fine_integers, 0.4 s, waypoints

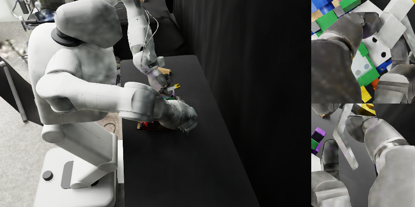R 455 -21 216, -21 97 7, 4 -6 100, 19, tips -44 -81 195, -41 -106 195, -24 -78 97, -5 -82 91, 16 -87 80. L 432 39 227, 70 25 -67, 21 -97 -13, 19, tips -43 80 195, -43 108 195, -25 77 99, -5 79 94, 14 83 85. Camera 259 -829 1058, 8 68 -73, 99 -12 0
45470,-2121,21645,1888,-20155,-21609,1870,-4366,-8078,19550,-4134,-10568,19530,-2428,-7781,9657,-454,-8172,9143,1620,-8733,8046,43246,3895,22698,-26886,-2115,-11532,1930,-4342,8027,19469,-4293,10832,19482,-2533,7680,9935,-526,7921,9403,1366,8280,8456

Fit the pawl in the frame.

45063,-2343,21649,1881,-20173,-21619,2286,-4366,-8078,19550,-4134,-10568,19530,-2429,-7781,9656,-454,-8172,9143,1616,-8739,8042,43251,3851,22796,-26781,-2068,-11476,0,-4341,8027,19469,-4292,10832,19481,-2534,7680,9935,-526,7922,9403,1366,8280,8456
